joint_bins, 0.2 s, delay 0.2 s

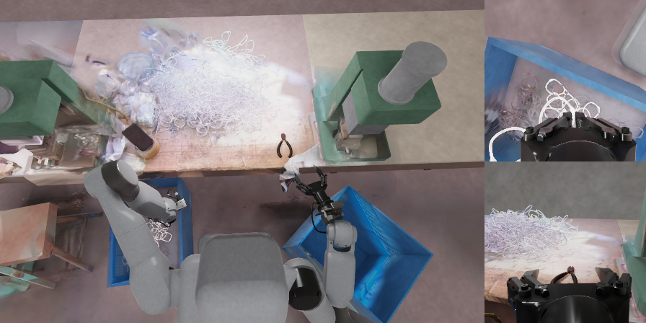R joints -98 65 71 136 38 -34 -27, 415 -310 144, 92 29 -25, 29 -96 -2, 88. L joints -49 -66 148 -116 -98 16 -18, 290 337 -197, 6 19 -98, -88 -45 -14, 4. Camera 79 -38 1154, 35 -1 -94, -3 -100 0

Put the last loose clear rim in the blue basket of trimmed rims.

128 128 128 128 128 128 128 255 143 130 128 144 134 122 131 0
